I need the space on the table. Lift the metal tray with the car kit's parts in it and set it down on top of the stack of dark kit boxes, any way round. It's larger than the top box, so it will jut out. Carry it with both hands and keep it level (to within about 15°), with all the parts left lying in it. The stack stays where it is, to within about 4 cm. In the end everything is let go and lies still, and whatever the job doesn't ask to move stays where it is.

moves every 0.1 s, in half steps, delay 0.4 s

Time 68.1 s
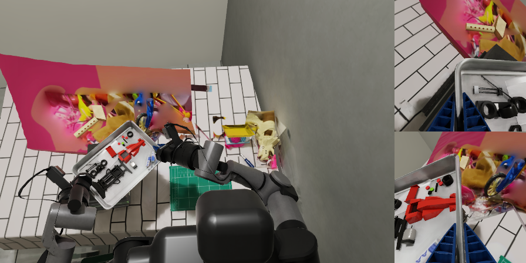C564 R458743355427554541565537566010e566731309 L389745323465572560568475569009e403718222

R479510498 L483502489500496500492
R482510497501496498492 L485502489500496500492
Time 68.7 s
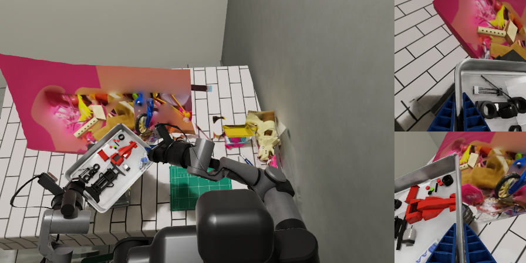C564 R450745354425554537561537570010e561727311 L383746318461572557563476573009e406719218

R488508497 L490500494501496498492
R489508495499496497492 L492500494
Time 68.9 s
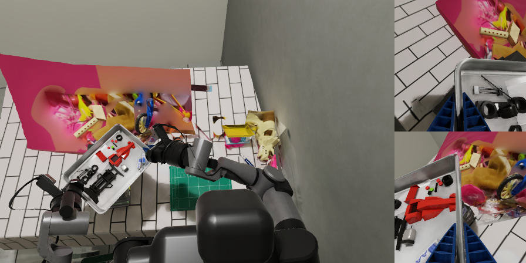C564 R448745354424554536560538570010e560726312 L382747317460572557562476574009e407719217

R491508496 L493500495
R493510497 L493500497
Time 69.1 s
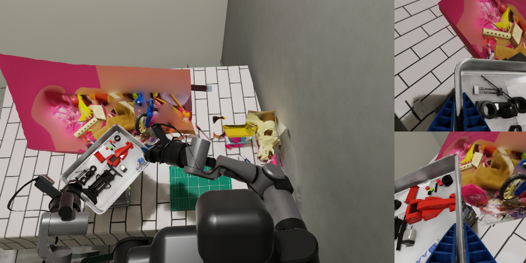C564 R446745354424554535559538571010e560724313 L381747316460572556562476575009e407720216

R493512497e500488506 L493502497502498501492
R492512499501498498492e501484509 L493502497
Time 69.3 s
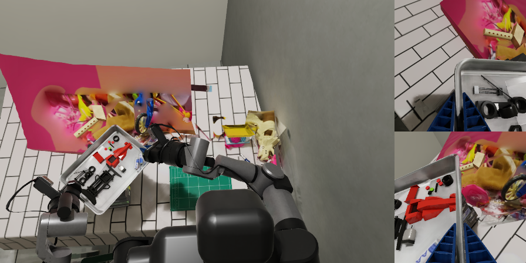C564 R445745354423554534558537572010e559723313 L380747315459572556561476576009e407720216

R494512500 L494502498
R494512500501498498492 L494502498500498500492
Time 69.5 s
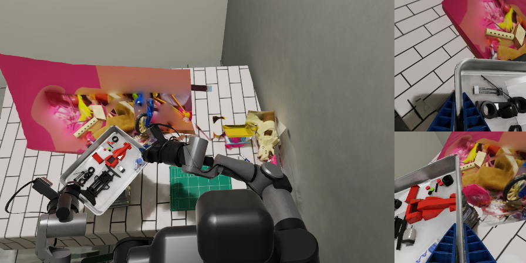C564 R444746354423555533558537572010e559723314 L379748314459572556560476576009e408720215

R493512497 L495502496
R493512497498498499492 L495504496503498499492
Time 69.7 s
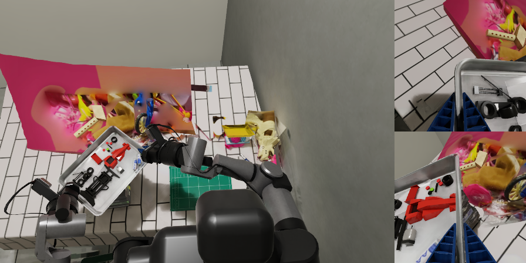C564 R443746353423554533558538573010e558722314 L378748314459572555560476576009e408720215

R496514498 L496506498
R499516497e502492505 L497506501e500496496
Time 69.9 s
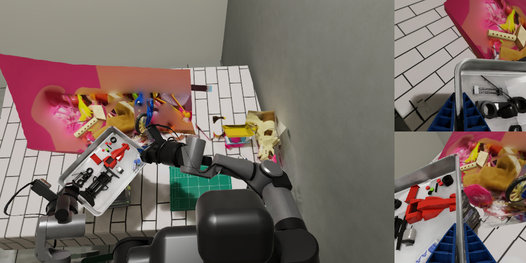C564 R442746353423554533557537573010e558721315 L378748314458572555560476577009e409720214

R501516498e504490506 L497506501e499494497
R503510499
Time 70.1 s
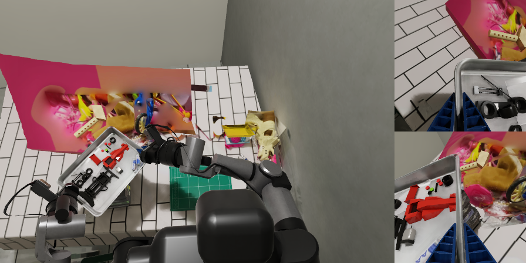C564 R441747353422554532557537574010e558721314 L377749313458572555559476577009e409720214

R503508499
R503508499
